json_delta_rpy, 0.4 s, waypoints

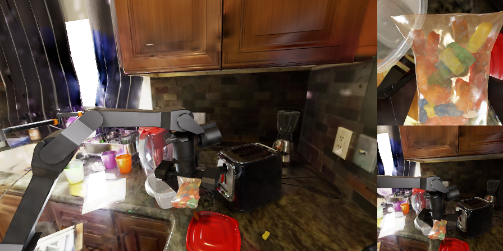R 425 -56 126, 10 8 -99, 61 -79 0, 69. Camera 223 -399 449, 51 82 -26, 85 -53 -3

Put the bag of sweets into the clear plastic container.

{"arm": {"position": {"x": -0.3, "y": 129.3, "z": -8.0}, "rotation": {"roll": 0.2, "pitch": 0.2, "yaw": -27.5}, "grip": 0.69}}
